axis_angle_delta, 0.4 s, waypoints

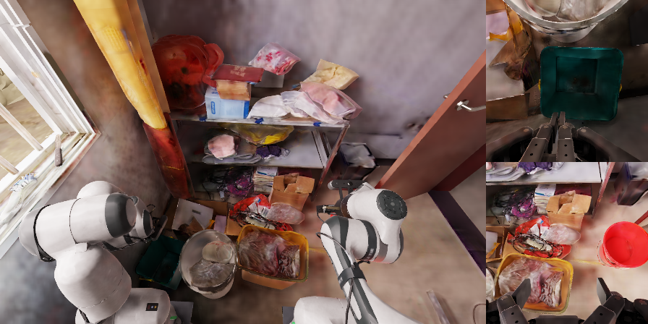R 346 -374 801, 46 -1 -89, 0 -100 1, 89. L 362 454 441, 1 1 -100, -98 21 -1, 7. Camera -79 -31 1524, 68 2 -73, 4 -100 1

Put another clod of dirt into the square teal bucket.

left position: -1.4 1.0 -17.5; rotation: -0.33 0.14 -0.93 3.2; gripper: 0.0
